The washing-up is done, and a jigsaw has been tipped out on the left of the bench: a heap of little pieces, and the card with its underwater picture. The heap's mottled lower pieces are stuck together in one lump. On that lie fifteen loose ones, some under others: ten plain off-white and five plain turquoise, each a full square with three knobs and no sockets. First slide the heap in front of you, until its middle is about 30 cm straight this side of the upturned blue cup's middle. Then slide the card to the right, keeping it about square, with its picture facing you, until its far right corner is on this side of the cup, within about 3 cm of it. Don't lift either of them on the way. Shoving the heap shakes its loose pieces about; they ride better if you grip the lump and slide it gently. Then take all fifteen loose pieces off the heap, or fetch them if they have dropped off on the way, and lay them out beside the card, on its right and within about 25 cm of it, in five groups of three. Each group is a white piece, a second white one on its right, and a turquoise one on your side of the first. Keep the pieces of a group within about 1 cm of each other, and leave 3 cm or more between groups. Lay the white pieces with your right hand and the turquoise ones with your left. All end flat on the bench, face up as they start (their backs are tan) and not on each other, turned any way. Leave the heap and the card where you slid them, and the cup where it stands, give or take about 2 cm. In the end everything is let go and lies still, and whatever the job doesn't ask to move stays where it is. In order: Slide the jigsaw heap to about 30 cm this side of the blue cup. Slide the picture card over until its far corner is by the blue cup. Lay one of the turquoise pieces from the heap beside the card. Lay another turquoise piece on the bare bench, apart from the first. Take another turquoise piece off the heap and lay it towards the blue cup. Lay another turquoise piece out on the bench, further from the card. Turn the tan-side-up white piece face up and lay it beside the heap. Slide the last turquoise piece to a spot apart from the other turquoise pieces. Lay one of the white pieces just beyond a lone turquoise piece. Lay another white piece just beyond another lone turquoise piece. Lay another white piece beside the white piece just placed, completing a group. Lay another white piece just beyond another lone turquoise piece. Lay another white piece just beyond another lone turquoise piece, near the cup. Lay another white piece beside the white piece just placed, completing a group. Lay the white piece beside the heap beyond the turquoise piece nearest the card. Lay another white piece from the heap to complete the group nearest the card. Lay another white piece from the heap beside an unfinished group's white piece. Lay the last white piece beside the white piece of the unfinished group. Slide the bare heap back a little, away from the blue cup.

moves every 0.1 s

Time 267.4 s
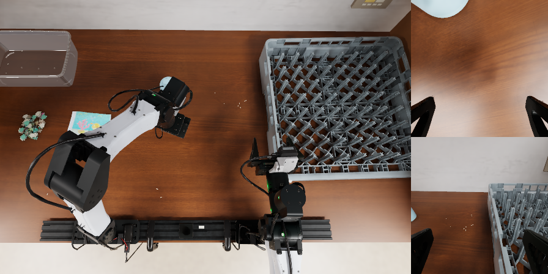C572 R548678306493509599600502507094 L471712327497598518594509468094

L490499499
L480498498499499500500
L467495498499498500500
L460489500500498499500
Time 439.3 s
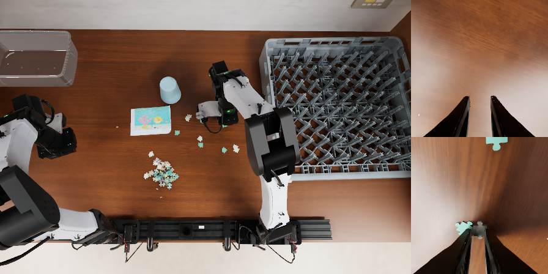C572 R520721334504600494490507599016 L395708302499600499593502536023

R499486505507503502500
R499488505506503502500
R500490505506502502500
R500493505505502502500
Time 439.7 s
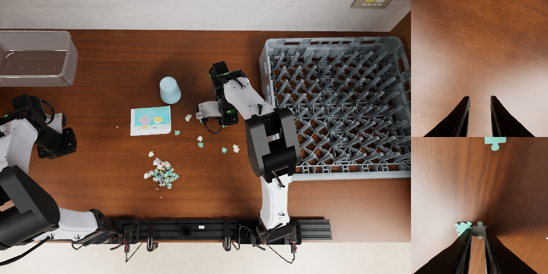C572 R520721334504600495491505599016 L395708302499600499593502536023

R500493505505502502500
R500494505505502502500
R500495505505502502500
R500495504504502501500
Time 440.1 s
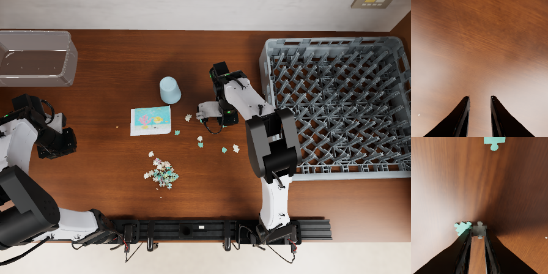C572 R520721334503600496491504599016 L395708302499600499593502536023

R500495504504502501500
R500495504504502501500
R500495504504502501500
R500494504504502501500
R500495504504502501500
R500495504504502501500
R500494504504502501500
R498481510507502502500
R495468516510502503500
R496473516508502503500
R496478516507502502500
R496479515507502502500
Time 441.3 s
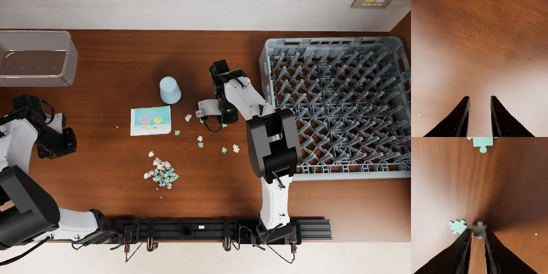C572 R519720336502600498491502600016 L395708302499600499593502536023

R497481512506502502500
R498486508504502501500
R499489506504502501500
R499491505503502501500
R500493503503502501500
R501496501502502500500
R501496500
R501497500
R501499500
hold
R501498500
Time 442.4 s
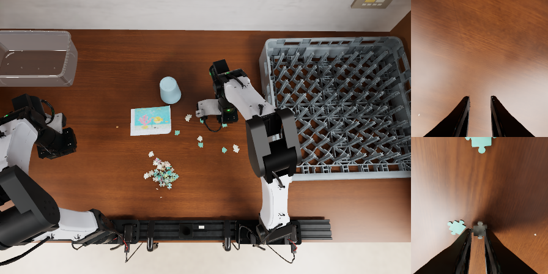C572 R519720336502600498491502600016 L395708302499600499593502536023

R501497500
R501496501
R501496501
R501495502
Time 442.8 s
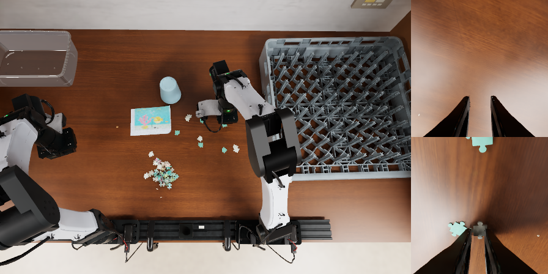C572 R519721336502600498492502600016 L395708302499600499593502536023

R501495502
R500494502
R500494502
R500494502
R499494501
R499495501
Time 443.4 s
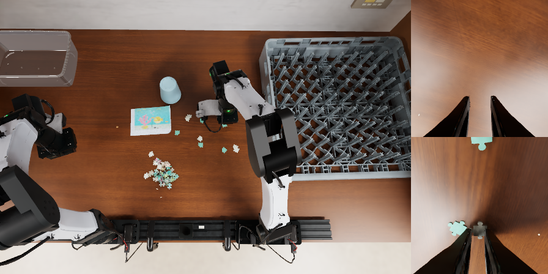C572 R520720336503600498493502600016 L395708302499600499593502536023

R499495501
R499497501
hold
hold
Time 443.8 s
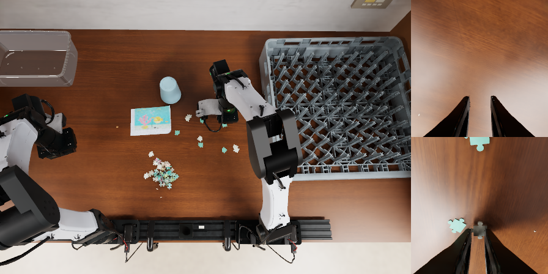C572 R519720336503600499493501600016 L395708302499600499593502536023

hold
R500502500
R500504500
R500503499
R500503499
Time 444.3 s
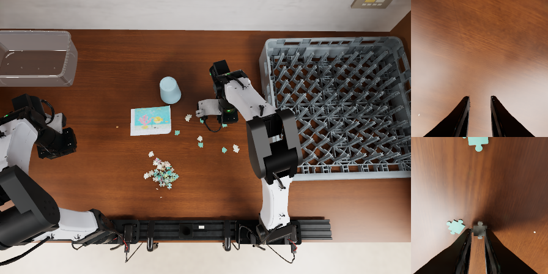C572 R519720336502600500493500600016 L395708302499600499593502536023

R500502499
R500502499
R500502499
R500502499
R500502499
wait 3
R500500501500500501516
R499498502501500501516
R498489505502500501509
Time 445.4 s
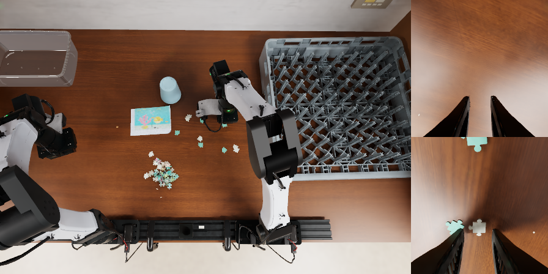C572 R519720337502600500493500600031 L395708302499600499593502536023

R497479508504500502500
R498476505504504502500
R499474502504508502500
R501478497503515502500
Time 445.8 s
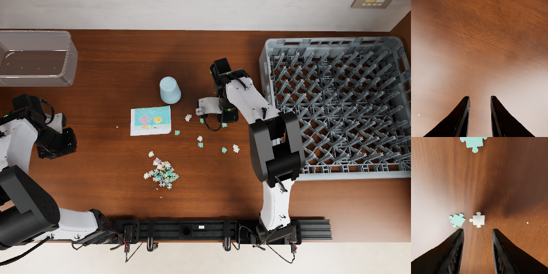C572 R519716337501600503497497600032 L395708302499600499593502536023

R503484492502520501500
R506491485500524500500
R507495482498526500500
R507496483499527500500
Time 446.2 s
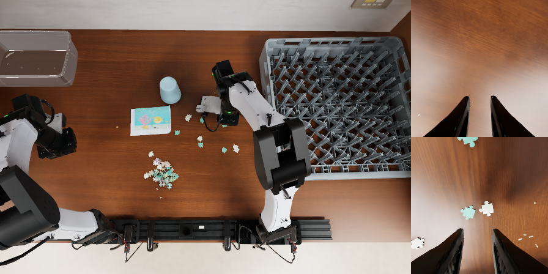C572 R521713333502600502519497598032 L395708302499600499593502536023

R506495483499527500500
R506494483499527500500
R506495484500528501500
R506495484500528501500
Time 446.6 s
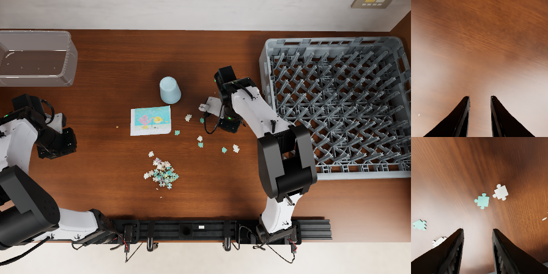C572 R523713326502600500544499590032 L395708302499600499593502536023

R506496483499528501500
R505496485500528501500
R506496484500528501500
R506496485500528501500
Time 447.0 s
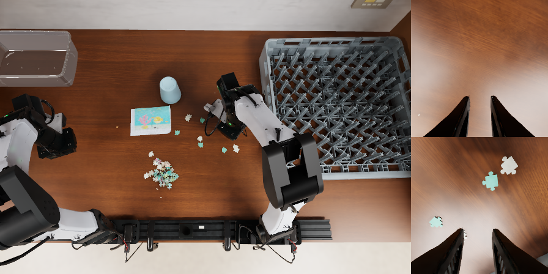C572 R524712321502600499564499577032 L395708302499600499593502536023

R505495486500528501500
R505496486500528501500
R506497485500528502500
R506499484500528502500
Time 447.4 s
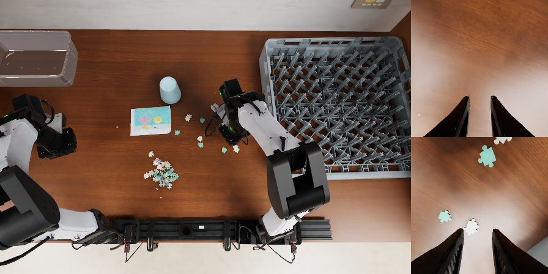C572 R526711315502600498583499555032 L395708302499600499593502536023

R506500485500528502500
R504504488500524502500
R502507492500520502500
R500506495500514502500
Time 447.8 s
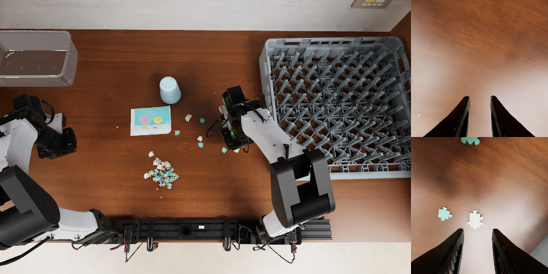C572 R528713312502600499593499537032 L395708302499600499593502536023

R500506497500509502500
R499505499500505502500
R499506500500503502500
R499505500
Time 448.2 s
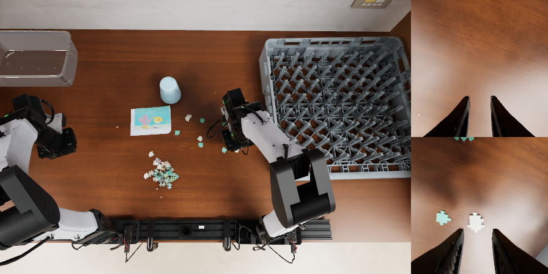C572 R528715311501600499595499531032 L395708302499600499593502536023

R499506499
R499508499
R499506499
R499505499
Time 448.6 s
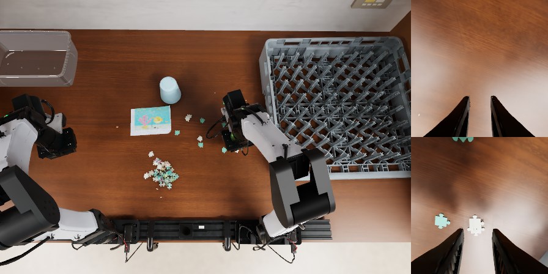C572 R528716311501600500595499530032 L395708302499600499593502536023

R499504499
R499504499
R499504499
R499504499
R500504499
R500504499
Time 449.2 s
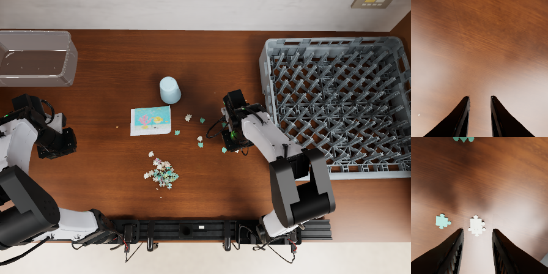C572 R528716311500600500595500530032 L395708302499600499593502536023

R500503499
R500502499
hold
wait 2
R500503500500500500492
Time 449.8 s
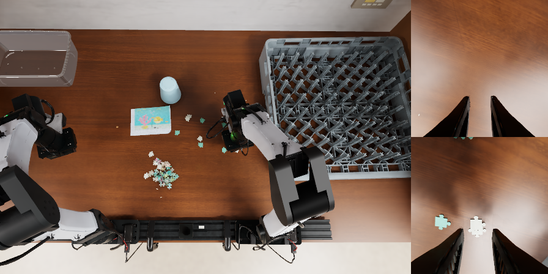C572 R528717311500600499596501530032 L395708302499600499593502536023

R500506501500500500492
R500506500
R501507498
R501507498
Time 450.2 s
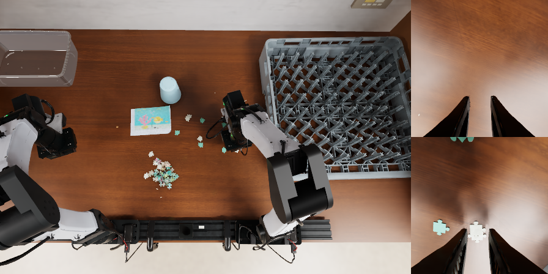C572 R528719312499600499596501530024 L395708302499600499593502536023

R501507498
R501506498
R501505499
R500504499
